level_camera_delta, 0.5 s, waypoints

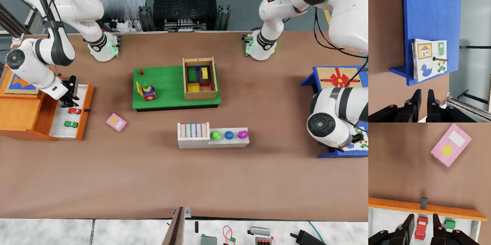R -573 865 407, 3 100 0, 9 0 -100, 32. L 650 756 164, 74 67 0, 67 -74 1, 14. Camera 1049, -1 95 32, 100 1 0

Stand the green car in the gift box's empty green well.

R394549429500529503499 L500500500500500500501
